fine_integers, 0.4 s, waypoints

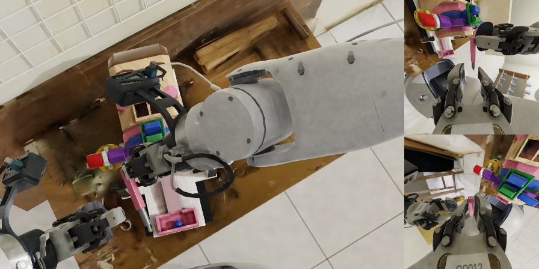R 342 62 361, 7 65 -76, 26 -75 -61, 11. L 285 99 368, 27 -74 -62, -9 -66 75, 27. Camera 175 1 1114, 25 -6 -97, -25 -97 0
34200,6229,36140,-24261,-2884,-2067,1138,28514,9948,36813,22653,431,3573,2678

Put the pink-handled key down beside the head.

34207,6248,36160,-24248,-2890,-2070,0,28740,9763,37163,22649,580,3435,2622
